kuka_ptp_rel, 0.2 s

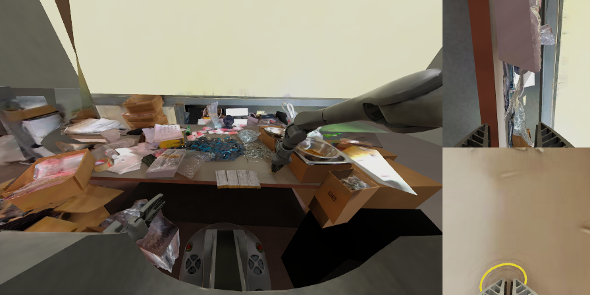R joints 21 -37 -140 -66 143 -39 -20, 396 -326 17, 30 -2 -95, -5 -100 1, 3. L joints 114 -1 -43 -95 -77 59 -37, 159 323 30, 94 -33 0, 0 0 100, 38. Base. Camera -237 23 564, 86 0 -51, 0 -100 0

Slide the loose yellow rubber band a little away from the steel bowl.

R: PTP_REL {A1 0.96, A2 -1.28, A3 -0.30, A4 -2.75, A5 -0.19, A6 1.22, A7 -1.07}
R: GRIP(4.0)
L: GRIP(39.5)
